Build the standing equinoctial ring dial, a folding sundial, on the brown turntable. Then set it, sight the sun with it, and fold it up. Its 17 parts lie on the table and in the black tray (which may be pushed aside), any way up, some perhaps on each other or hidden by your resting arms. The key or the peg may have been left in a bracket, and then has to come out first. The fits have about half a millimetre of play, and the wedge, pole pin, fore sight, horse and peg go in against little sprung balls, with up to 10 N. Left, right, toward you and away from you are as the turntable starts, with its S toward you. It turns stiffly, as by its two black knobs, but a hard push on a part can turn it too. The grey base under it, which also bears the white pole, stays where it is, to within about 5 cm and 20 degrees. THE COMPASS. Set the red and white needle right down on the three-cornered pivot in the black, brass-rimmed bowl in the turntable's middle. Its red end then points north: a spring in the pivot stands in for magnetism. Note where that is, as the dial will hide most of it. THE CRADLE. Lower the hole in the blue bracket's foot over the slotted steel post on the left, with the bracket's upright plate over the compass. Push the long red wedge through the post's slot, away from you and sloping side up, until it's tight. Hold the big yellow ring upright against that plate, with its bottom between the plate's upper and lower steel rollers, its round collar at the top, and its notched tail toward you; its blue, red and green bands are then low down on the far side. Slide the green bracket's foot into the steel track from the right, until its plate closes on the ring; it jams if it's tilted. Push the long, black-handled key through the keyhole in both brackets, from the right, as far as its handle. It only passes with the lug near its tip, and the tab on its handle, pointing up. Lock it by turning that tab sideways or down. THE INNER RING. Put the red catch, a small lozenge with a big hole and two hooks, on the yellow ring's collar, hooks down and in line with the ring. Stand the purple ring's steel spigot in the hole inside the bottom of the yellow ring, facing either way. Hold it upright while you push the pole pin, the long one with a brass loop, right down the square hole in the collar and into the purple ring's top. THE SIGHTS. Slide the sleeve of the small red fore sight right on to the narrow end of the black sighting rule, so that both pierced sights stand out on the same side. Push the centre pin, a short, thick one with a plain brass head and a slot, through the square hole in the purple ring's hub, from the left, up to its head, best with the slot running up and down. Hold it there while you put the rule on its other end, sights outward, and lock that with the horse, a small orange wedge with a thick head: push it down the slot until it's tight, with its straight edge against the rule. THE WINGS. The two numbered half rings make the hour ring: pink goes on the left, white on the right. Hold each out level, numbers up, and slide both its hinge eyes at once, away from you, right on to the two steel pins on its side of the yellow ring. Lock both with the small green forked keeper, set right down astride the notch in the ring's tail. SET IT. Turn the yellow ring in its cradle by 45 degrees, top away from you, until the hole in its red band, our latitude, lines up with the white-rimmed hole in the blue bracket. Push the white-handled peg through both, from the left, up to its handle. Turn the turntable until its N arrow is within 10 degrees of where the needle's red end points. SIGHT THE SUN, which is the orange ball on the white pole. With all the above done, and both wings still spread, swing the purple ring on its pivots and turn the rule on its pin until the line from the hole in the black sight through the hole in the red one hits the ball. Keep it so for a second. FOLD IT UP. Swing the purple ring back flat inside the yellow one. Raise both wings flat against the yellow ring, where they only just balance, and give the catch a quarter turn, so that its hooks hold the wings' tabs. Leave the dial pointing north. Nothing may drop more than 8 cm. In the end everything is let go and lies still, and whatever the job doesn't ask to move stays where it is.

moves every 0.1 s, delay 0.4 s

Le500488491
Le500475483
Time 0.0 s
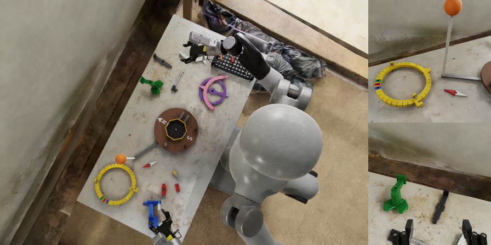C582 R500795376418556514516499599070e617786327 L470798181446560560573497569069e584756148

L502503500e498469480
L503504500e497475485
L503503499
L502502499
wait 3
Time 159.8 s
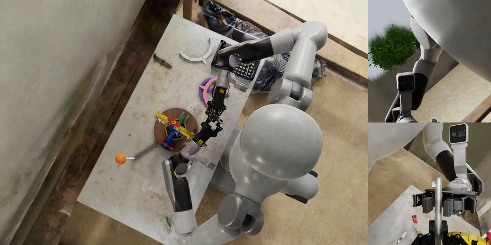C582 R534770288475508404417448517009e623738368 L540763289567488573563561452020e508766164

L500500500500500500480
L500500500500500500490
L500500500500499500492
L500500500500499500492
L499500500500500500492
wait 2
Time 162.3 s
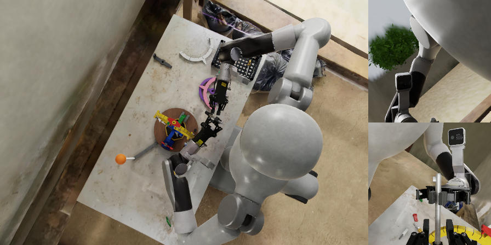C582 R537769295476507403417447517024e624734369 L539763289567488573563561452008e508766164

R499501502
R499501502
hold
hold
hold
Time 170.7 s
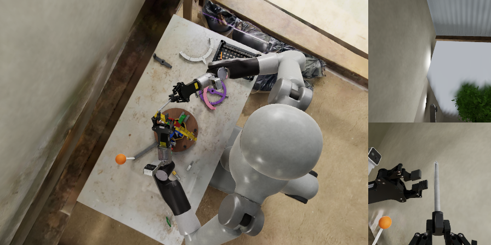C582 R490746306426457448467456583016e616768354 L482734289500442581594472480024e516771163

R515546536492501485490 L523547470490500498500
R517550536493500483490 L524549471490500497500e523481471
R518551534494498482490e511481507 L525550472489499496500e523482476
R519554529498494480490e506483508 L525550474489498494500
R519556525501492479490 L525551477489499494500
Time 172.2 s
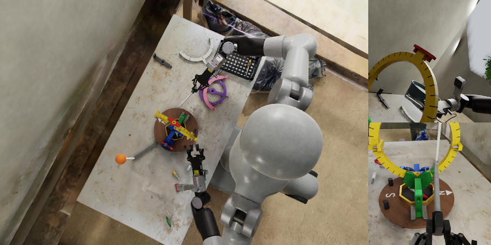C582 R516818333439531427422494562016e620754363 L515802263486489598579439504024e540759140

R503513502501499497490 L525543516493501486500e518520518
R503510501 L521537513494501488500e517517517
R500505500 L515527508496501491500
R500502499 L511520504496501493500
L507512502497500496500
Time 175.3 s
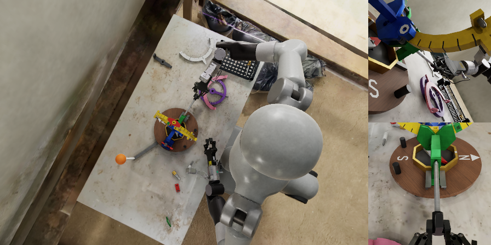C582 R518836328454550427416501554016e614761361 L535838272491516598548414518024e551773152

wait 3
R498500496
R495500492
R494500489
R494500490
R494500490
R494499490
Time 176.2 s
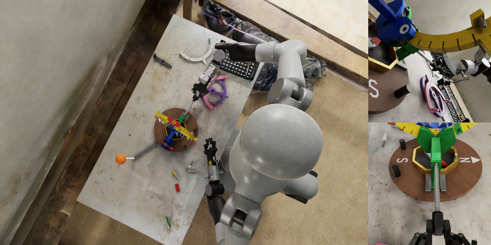C582 R517836327454550427416501554016e613761360 L535838272491516598548414518024e551773152

R494499490
R494500490
R494500489
R494500489
R494499490
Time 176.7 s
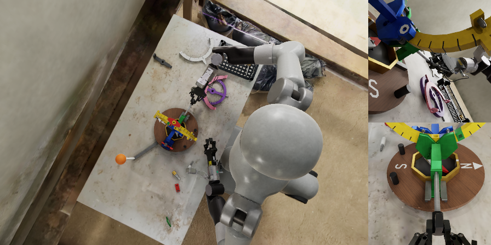C582 R514836322454550427416501554016e612763359 L535838272491516598548414518024e551773152

R494499490
R496500493
R496500494
R496500494
R496500493
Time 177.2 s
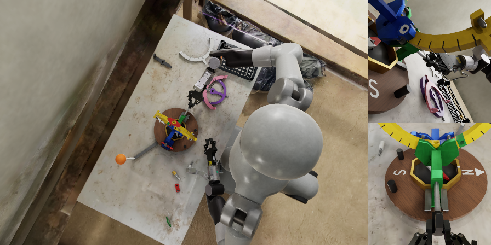C582 R511836317454550427416501554016e611765359 L535838272491516598548414518024e551773152

R496499493
R496499493
R496500493
R497500495
R499500498
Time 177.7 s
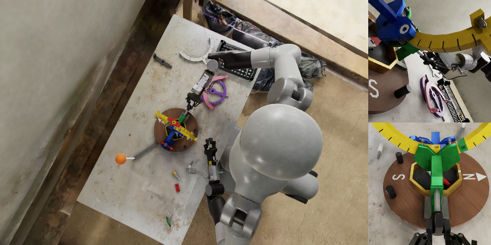C582 R509836314454550427416501554016e610766358 L535838272491516598548414518024e551773152

hold
hold
hold
R498499495
R495499492
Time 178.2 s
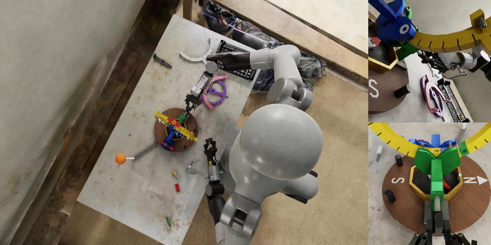C582 R508836312454550427416501554016e609767357 L535838272491516598548414518024e551773152

R494499490
R495499492
R496500493
R496500493
R496499493
R496499494
R497499495
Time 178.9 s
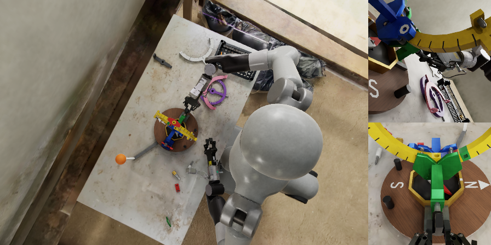C582 R506836309454550427416501554016e608768356 L535838272491516598548414518024e551773152

R499499497
hold
hold
hold
R500500499502499505490
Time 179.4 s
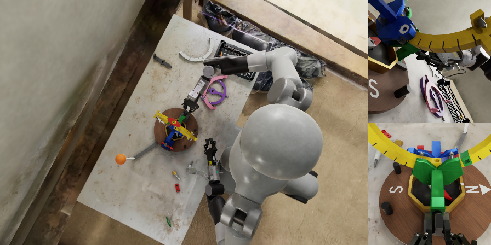C582 R504836306454550427416501554016e607769356 L535838272491516598548414518024e551773152

R499500499505499509490
R500499499509500514490
R500499499511500519490
R501499498512500520490
R501499498512500520490
R502499498512500520490
R502500498512500521490
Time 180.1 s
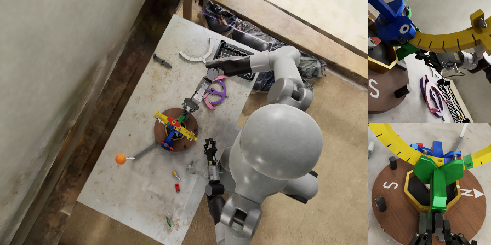C582 R504836306446549432417480552016e610768356 L535838272491516598548414518024e551773152

R502500498512500521490
R502500498511500520490
R501500499511500520490
R501500499512500520490
R501500499512501520490e506512484
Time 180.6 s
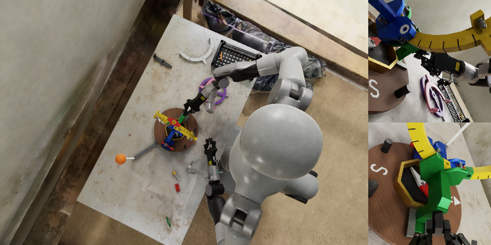C582 R503836307428539443433438541016e617768354 L535838272491516598548414518024e551773152

R501501499511501520490e504513483
R501501499511500520490
R500501499512500520490
R500501499512500519490
R500501499511500518490
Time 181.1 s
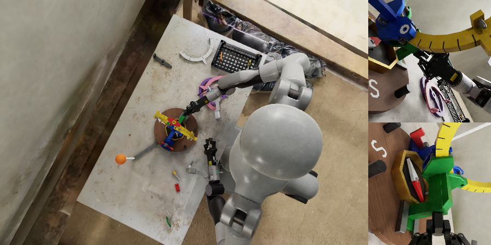C582 R504835306416522450464409521016e620772349 L535838272491516598548414518024e551773152

R500501499508500514490
R500501499505500510490
R499501500504500506490
R499501500502500504490
hold
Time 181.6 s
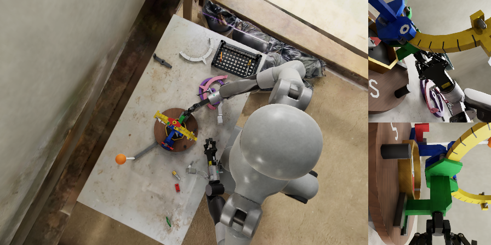C582 R504835306412501453498400500016e618778343 L535838272491516598548414518024e551773152

hold
hold
hold
R500500499501500500517
R500500499501500500517
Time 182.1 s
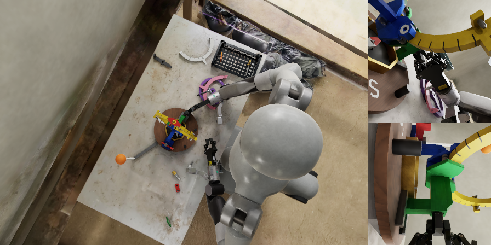C582 R504835306412496453507400496016e616780341 L535838272491516598548414518024e551773152

R508500504500500499514
R516502509
R524502515498503495500
R527501518496505492500
R534492524493506487500
R537484531490507483500
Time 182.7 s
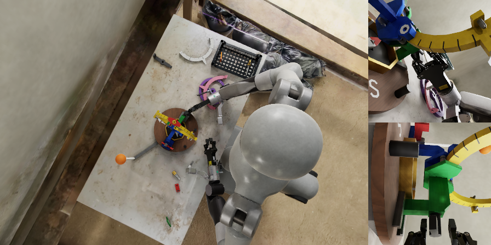C582 R505835306412495452508400495031e617778342 L535838272491516598548414518024e551773152

R537480532489507481500
R534480530489508480500
R530484526490508480500
R527489523491507479500
R523494521492508479500
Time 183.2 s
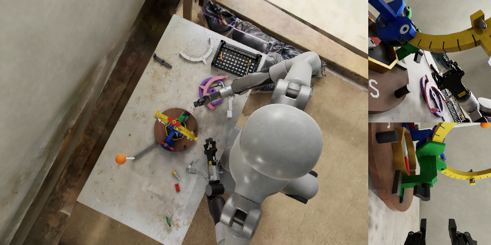C582 R518829319407507463488401510031e630764350 L535838272491516598548414518024e551773152

R521497519493508480500
R520500516492508480500
R518502515493508481500
R517504515494508481500
R518506516493509479500
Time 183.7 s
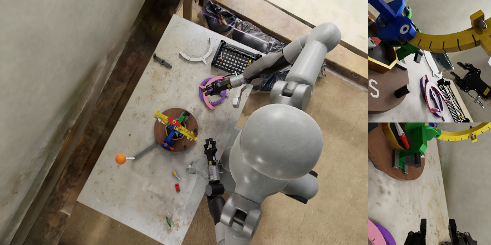C582 R530822333409535477459416534031e633734364 L535838272491516598548414518024e551773152

R517507518493511478500
R516507519493512479500
R516510521493513478500
R516511523493513477500
R515511525493514478500
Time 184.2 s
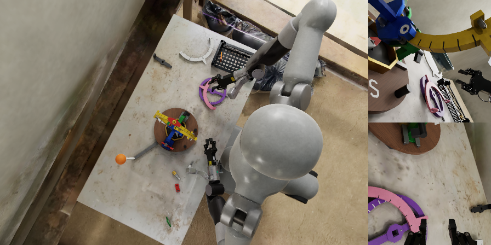C582 R539824343423563487442442557031e616711372 L535838272491516598548414518024e551773152

R516513529494515479500e510499498
R516511528494514482500e516506499
R512508526494514485500
R510505522496509489500
R508502517497506492500
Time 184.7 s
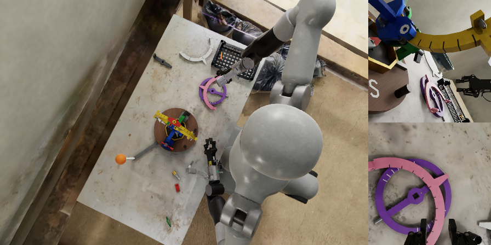C582 R550832354454589492443478579031e609700371 L535838272491516598548414518024e551773152

R507501511498504494500e508505500
R504500508499502497500e510506499
R500500504
R500500504
hold
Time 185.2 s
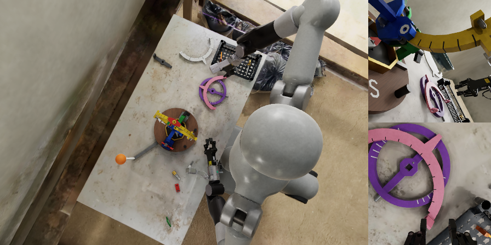C582 R557835364475596490456498590031e613702371 L535838272491516598548414518024e551773152

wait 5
R492504498502500500505
R484509495503501501505
R481512490
R482513488
R486517490
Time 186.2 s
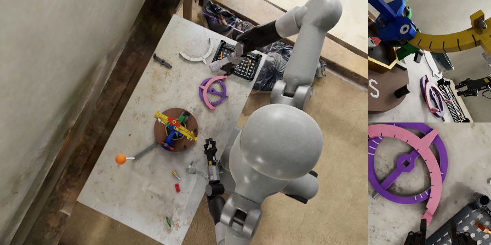C582 R557836366476597490457499590032e617706370 L535838272491516598548414518024e551773152

R488521488495504502500e528571477
R485520491496501502500e507549485
R486520495
R490518496
R493516496
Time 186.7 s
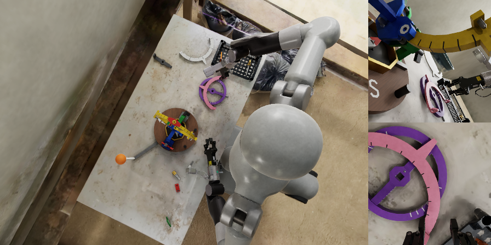C582 R551843363478597492457497590036e630731367 L535838272491516598548414518024e551773152

R495511497
R496508497
R499507497499500500465
R501506497499501499464
R500501498499500500477
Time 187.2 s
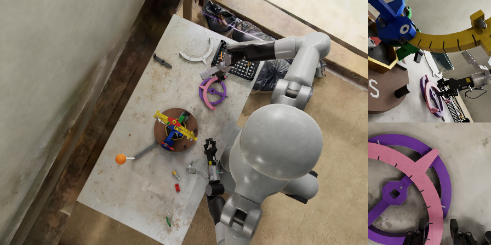C582 R546852361476597490457498590036e630747362 L535838272491516598548414518024e551773152

R500501498499500500481
R501501498500500500481
R501501499500500500481
hold
hold
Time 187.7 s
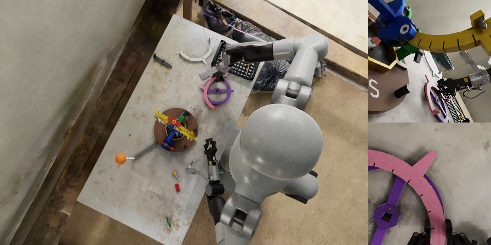C582 R546854361476596490457499590020e630749361 L535838272491516598548414518024e551773152

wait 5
R501492499 L499494493502501505506
R501484499 L497487487503502509506
R498475502 L493474479504503514500
R498472502 L488460476506504518500
R495468498497499502490 L485452477506505521500
R493466494492498504490 L483447480507506523500
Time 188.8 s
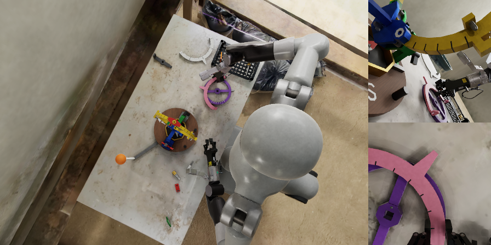C582 R546852360476596489458500591020e630747362 L535836271491513599552416516028e550771150

R485460486489498505490 L481444484508507525500
R480456478487498504490 L481444487508506526500e487474485
R474454472486497505490 L480444490509506526500e490478488
R472455471486497506490e498506500 L480445492510506526500
R470454470486498508490e499512498 L479446495510506528500
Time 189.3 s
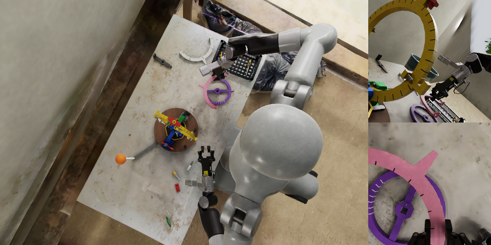C582 R543836357472594479457507590020e631736365 L528813261497499600580439502030e543760140

R468454468485499509490 L480447497510505528500
R471455467485498508490 L479449499510505528500
R471454466484498509490 L480451501510505529500
R471453465483498510490 L479451503511504529500e492503504
R473454464483498510490 L479451504511503529500e493509506
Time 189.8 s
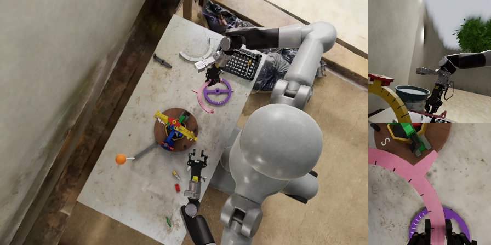C582 R532814341466582453452528583020e629735366 L517785257512483598598485486030e535749135

R474454464483498511490 L477451505511502529500
R475455463482497511490 L477451507511502529500
R476455462482497511490 L475450509510502529500
R476454462482497511490 L474449510510502529500
R478454461483497511490e477538483 L474447511510501530500e472523529
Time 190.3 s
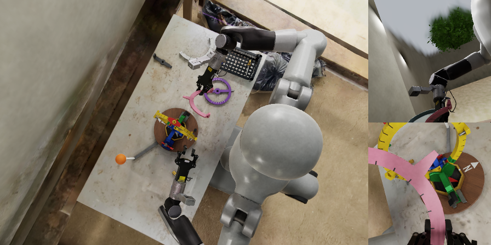C582 R519792322457557430444545570020e625746364 L507760258529476593590538481030e529749137

R479454461483496511490e475538480 L474445513510500530500e467520535
R480453461483496512490 L477447513509500525500
R480454461483496511490 L481453512508501522500
R483459466485497510490 L488467509505501517500
R485464471487497509490 L493475506504501512500
